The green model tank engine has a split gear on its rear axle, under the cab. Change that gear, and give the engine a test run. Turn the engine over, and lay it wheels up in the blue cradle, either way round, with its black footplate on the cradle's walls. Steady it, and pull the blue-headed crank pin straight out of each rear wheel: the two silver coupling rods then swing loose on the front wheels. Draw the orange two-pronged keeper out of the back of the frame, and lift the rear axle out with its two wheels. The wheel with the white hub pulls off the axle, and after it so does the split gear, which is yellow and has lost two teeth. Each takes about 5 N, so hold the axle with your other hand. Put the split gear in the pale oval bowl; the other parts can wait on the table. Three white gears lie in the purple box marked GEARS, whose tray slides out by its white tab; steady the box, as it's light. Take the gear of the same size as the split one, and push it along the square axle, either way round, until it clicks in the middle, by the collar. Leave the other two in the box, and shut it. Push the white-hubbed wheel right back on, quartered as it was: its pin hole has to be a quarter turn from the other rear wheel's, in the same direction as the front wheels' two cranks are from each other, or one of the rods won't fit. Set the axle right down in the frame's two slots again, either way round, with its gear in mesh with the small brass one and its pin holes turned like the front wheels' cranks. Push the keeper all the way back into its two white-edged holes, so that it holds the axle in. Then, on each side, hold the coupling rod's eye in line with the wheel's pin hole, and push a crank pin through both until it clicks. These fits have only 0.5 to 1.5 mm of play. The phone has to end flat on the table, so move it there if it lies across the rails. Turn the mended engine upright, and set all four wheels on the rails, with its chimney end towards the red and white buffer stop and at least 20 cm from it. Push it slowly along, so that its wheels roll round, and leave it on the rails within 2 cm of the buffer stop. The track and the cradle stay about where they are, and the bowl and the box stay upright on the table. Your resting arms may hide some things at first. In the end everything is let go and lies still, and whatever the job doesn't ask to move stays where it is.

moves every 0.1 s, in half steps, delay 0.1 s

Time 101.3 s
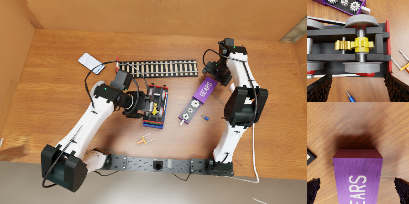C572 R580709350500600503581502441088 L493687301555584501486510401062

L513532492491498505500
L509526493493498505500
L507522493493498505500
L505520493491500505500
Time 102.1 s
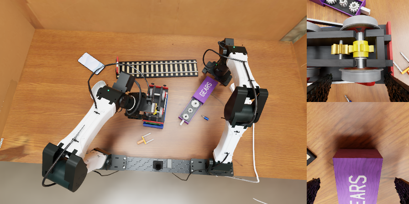C572 R580709350500600503581502441088 L495690301555584500486509401062

L500510498
L500504498
hold
hold
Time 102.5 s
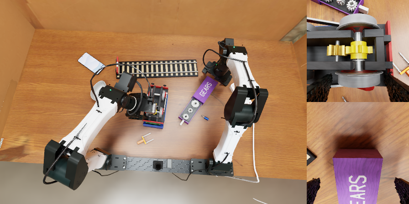C572 R580709350500600503581502441088 L496691300554584498486507401062

hold
hold
hold
hold
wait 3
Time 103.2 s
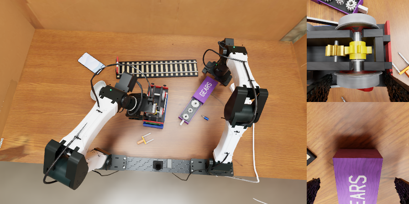C572 R580709350500600503581502441088 L496692300553585498486506401062

hold
hold
hold
R479486487506484501477 L498500504502498500467
R456470477512468503477 L500498504502498500467
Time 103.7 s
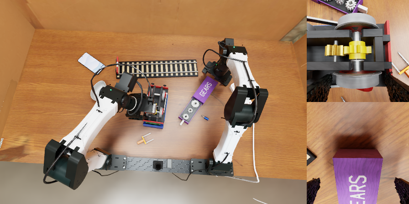C572 R580708350500600503581502442083 L495692300553585498486506401055

R442456461513456506488 L502496500502500498483
R433454458515448508500 L502498500502500498483
R435464454513446508500 L500498500502500498483
R436472450511444509500
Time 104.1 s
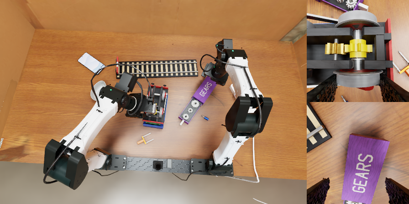C572 R573699345499599513591507458065 L495692300552585498487506401047

R434472450511444509500 L500488500
R433472452511442509500 L500478500
R431470453511442509500 L500468502
R431472453511442511500 L500458502
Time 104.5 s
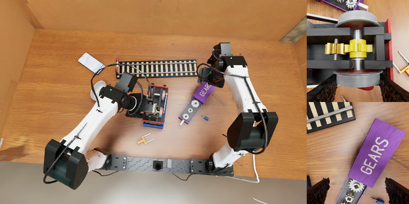C572 R563691338492598520598511484065 L495692300552585498487506401047

R431472451511442511500 L502438504
R431472451511442511500 L503420506505502495490
R430472449511442509500 L507404509508496483490
R430474447511442509500 L511400511512490471490
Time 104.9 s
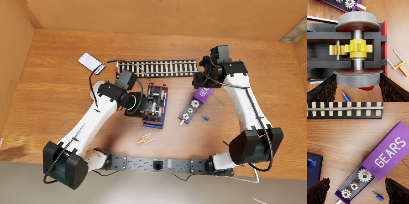C572 R554683332483595526598514512065 L494686299550587497487504401047

R432476445509444509500 L509404511513482461490
R432476443509444509500 L509406511514478453490
R432476443509442509500 L513416506512480447490
R432476443507442509500 L513438492505484444490
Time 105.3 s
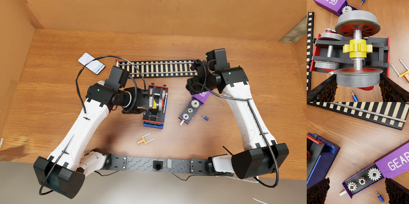C572 R544674325473592530591514539065 L494674303562578511498515401047

R432476445507442509500 L512462485501488444490
R432474447509442509500 L512472483499490443490
R431466451513442510500 L513482479497496441490
R431458453515442510500 L513486479497500441490
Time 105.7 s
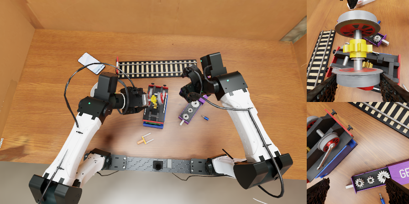C572 R535669316464590526577513562065 L495670306578558524513523404047

R429454455517444512500 L511496477497506443490
R429450457517444512500 L509502475495510443490
R431448455517444512500 L507508475497518445490
R433450458515446512500 L506514470494522451490
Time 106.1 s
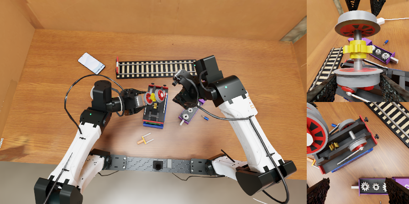C572 R527663310456587523560510579065 L496670308589535530521528406047

R449464470511458509500 L506514468486522464490
R455470472509462509500 L504522470481524472490
R459476475507466509500 L501516478489524476490
R459476475507468509500 L498522482488522478490
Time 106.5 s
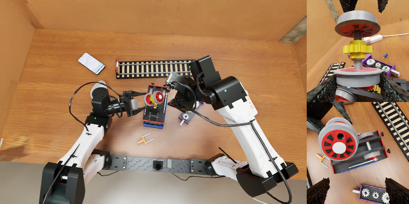C572 R519656304449584519540504592065 L498671307596512524520530407047

R462480479505470509500 L498524482488520482490
R470488484503476506500 L498520482483516490490
R471498488501482506500 L498518484480512496490
R471506492500484504500 L496506485488508497490
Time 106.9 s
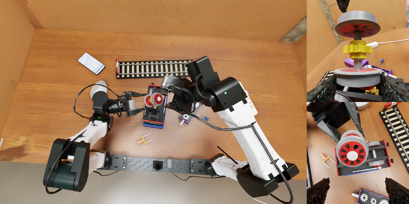C572 R516652301445582517530500595065 L498673306598503517516528405047

R470510494498486504500 L495504489494506499490
R468512496500486504500 L495506491494506499490
R468516498500486504500 L495504493
R470518498498488504500 L497502494
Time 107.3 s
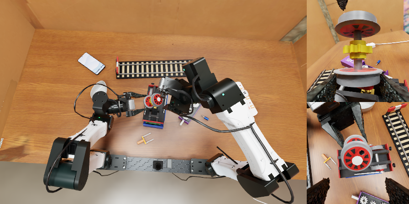C572 R513652300444581516525499597065 L498674305599503515514524404047

R478522499494490501500 L498502496
R484524500494492501500
R486524500492494501500
R486524500492494501500
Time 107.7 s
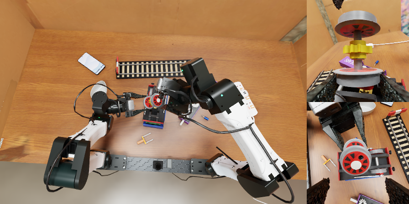C572 R512651300443581516524497597065 L498674305599503514512524404047

R486524500492494501500
R486524500492494501500
R488522499492494501500
R493518495494496499500
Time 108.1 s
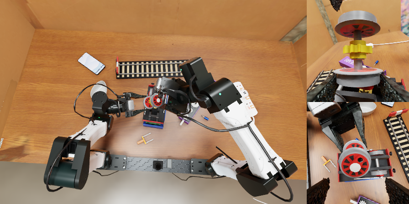C572 R511652300442580515523498597065 L498674304599503514512524404047

R495510495
R496504498
hold
hold
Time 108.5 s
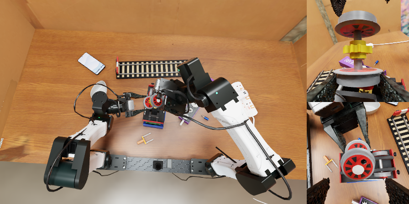C572 R510654300442581512521500598065 L498674304599503514512524404047

hold
R492508503
R485514504498498498500
R483518506
R487516507
R491512505
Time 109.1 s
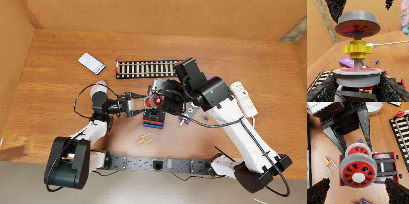C572 R507656300442581510519501598065 L498674304599503514512524404047

R494512503
R494514503
R493516505498506498500
R497514506498506498500
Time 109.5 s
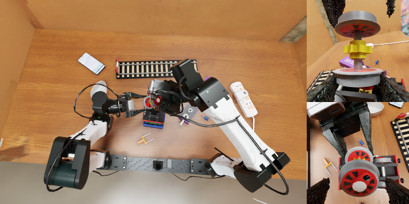C572 R505658300441580510517501598065 L498674304599503514512524404047

R502510504498506498500
R503506504498506496500
R503502504498506498500
R505502505500506498500
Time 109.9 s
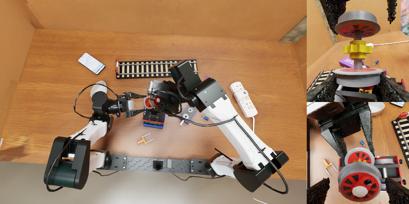C572 R504659301441581509518501598065 L498674304599503514512524404047

R505500505500506498500
R505500505
R505500505
R504498502
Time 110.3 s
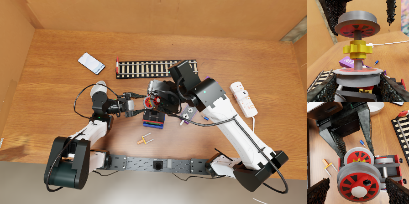C572 R504660301442581510519502598065 L498674304599503514512524404047

hold
hold
hold
hold
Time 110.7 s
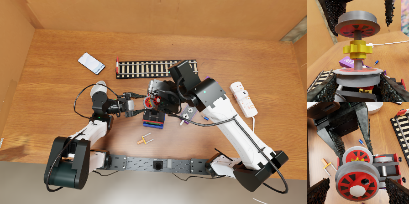C572 R505660301443581511520502598065 L498674304599503514512524404047

R500498500500500500464
R500496500500500500464
R500496500500500500483
R500496500500500500483
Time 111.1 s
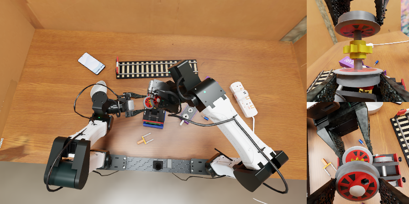C572 R505660301443581511520502598047 L498674304599503514512524404047

R500496500500500500483
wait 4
R502494502502500500490 L498504502498498500490
R503490504504502502490 L498506504498496502490
R503486504 L497510506496494502490
R503482504506500503490 L495510507494494501490
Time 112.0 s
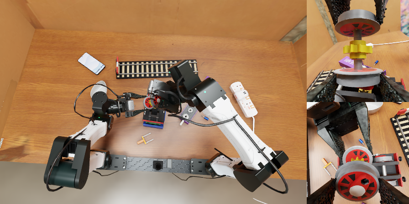C572 R505660301443582511521502598047 L498674304599503513512523404047

R502478502505500505490 L495510507496492502490
R500474504507500507490 L493512509496492502490
R500472504507500507490 L495514511494490501490
R502468504509500509490 L495514511494490501490
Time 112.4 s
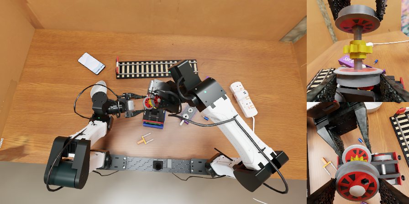C572 R505660301444582511521501598047 L497675304599504514513522403047

R500470502509500509490 L495512511494492501490
R498470500507498509490 L497508510496494502490
R498472500507498509490 L497504508
R498476502505498509490 L500502504
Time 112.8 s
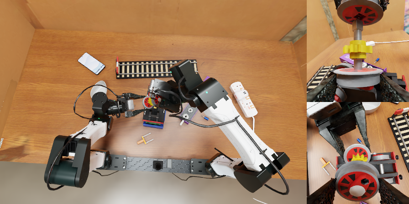C572 R506658301444582513522500598047 L497677305598504517516520403047

R498480500505498509490
R498480500505498509490
R498482500505498507490
R498488502
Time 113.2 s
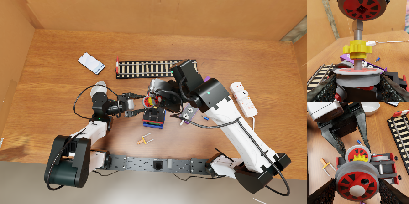C572 R506657301443581513522499598047 L496677306598505518517519403047

R498494502
R498496504
hold
hold
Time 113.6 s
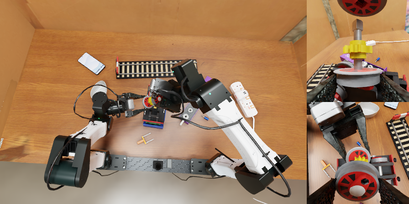C572 R506656301441579514521499598047 L496677306598505518517519403047

hold
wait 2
R511492495498500498490 L505492495504504498490
R519484490494498497490 L509484489506508499490
R530476487493496495490 L510480487508510499490
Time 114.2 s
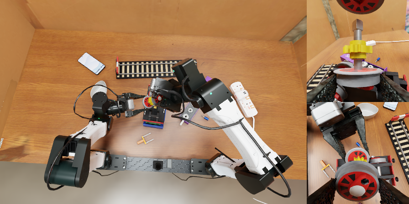C572 R506654301441580514521498598047 L496677306598505518517520403047

R532472488494496497490 L512476487510510497490
R536508488495496491490 L509476489512510497490
R542546483494498485490 L509482491508510499490
R551572474492498479490 L509486491504508498490
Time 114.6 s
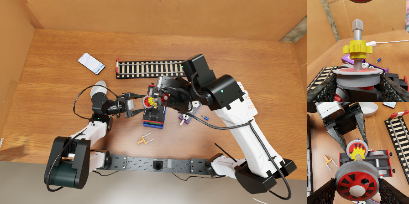C572 R511650300442580513521499598047 L496676306598504518517523404047

R543566475492498481490 L509484493506508499490
R547570479492500479490 L509484493506508499490
R553580478493500475490 L509484493506508499490
R564592473491502473490 L509484495506506499490
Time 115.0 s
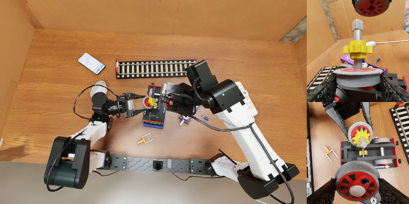C572 R518658297447584510519500598047 L497676305599504517515522404047

R551574480495500477490 L504488497504504498490
R553574480495500477490 L502494498
R555580478495500475490
R564592473493500471490
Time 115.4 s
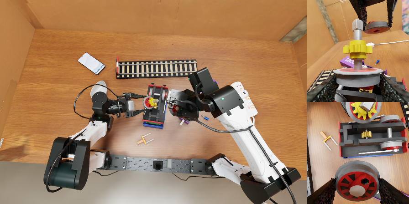C572 R524666295454588509520500598047 L497674304599503514513525404047

R551574478493500475490
R553574476493500475490
R557578475493500475490
R568590468491502473490
